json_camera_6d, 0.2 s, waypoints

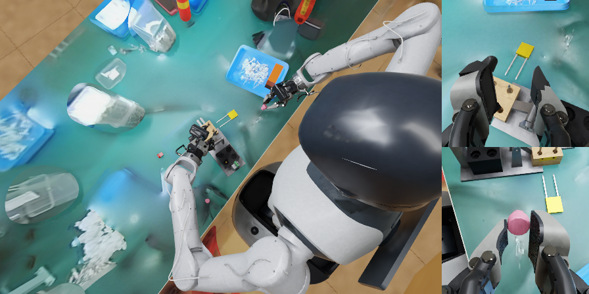R 196 -178 1042, -74 53 41, -50 -85 17, 21. L -43 -66 1021, 44 -74 51, 88 46 -9, 31. Camera 1179, 1 -20 -98
{"right": {"position": [0.196, -0.178, 1.042], "rotation": [-0.438, 0.084, -0.895, -0.505, -0.847, 0.168], "gripper": 0.021}, "left": {"position": [-0.043, -0.066, 1.021], "rotation": [0.164, -0.489, -0.857, 0.883, 0.460, -0.094], "gripper": 0.031}}

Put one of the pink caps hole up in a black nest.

{"right": {"position": [0.161, -0.168, 1.031], "rotation": [-0.326, 0.026, -0.945, -0.539, -0.826, 0.163], "gripper": 0.009}, "left": {"position": [-0.055, -0.055, 1.008], "rotation": [0.104, -0.386, -0.917, 0.871, 0.481, -0.104], "gripper": 0.032}}
